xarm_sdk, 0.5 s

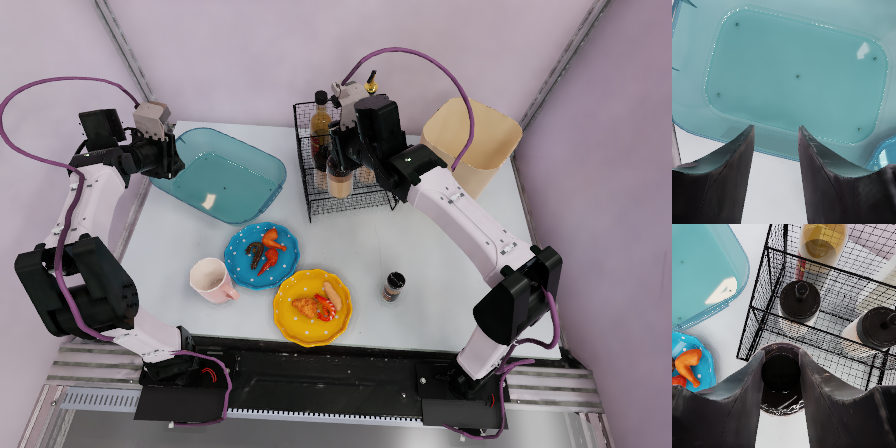R 418 -6 293, 75 49 -45, 55 -84 0, 23. L 431 386 206, 78 -20 -59, -24 -97 1, 30. Camera -114 -8 864, 51 0 -86, 4 -100 2
right.set_servo_cartesian([418.1, -5.5, 292.6, 179.9, -63.2, 33.2])
right.set_gripper_position(233)
left.set_servo_cartesian([431.2, 385.6, 206.4, 179.4, -54.0, -13.6])
left.set_gripper_position(303)

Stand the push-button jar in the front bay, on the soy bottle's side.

right.set_servo_cartesian([441.9, 11.7, 290.7, 179.7, -66.2, 34.0])
right.set_gripper_position(129)
left.set_servo_cartesian([431.2, 385.5, 206.3, 179.3, -54.0, -13.5])
left.set_gripper_position(292)
